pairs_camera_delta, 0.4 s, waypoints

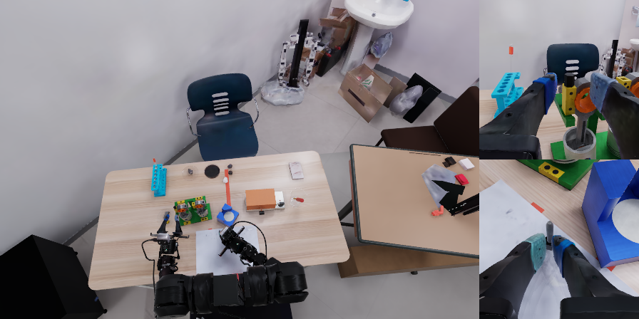R -88 350 1211, -65 -24 72, 65 -67 36, 5. L -293 246 1106, 6 -97 25, 100 5 -6, 29. Camera 1251, -2 -50 -87

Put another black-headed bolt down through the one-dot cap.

R: position x=+3 y=-14 z=-24 rotation rx=-0.5 ry=+0.3 rz=+0.5 grip=-5 | L: position x=+20 y=+8 z=-3 rotation rx=+1.3 ry=-4.5 rz=+5.1 grip=+1
